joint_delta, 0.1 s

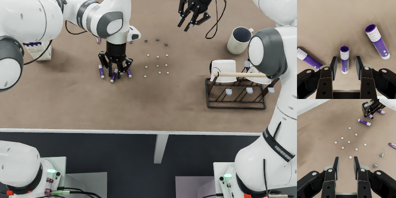R joints 2 33 8 -80 33 81 -132, 542 -160 147, -57 49 -66, 66 75 0, 29. L joints -9 21 -30 -114 2 110 -21, 396 112 14, -39 11 -91, -27 -96 1, 36. Camera -146 -27 998, 40 0 -91, 2 -100 1

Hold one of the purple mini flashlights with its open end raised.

R500500500500500500500499 L497504502498505508491499
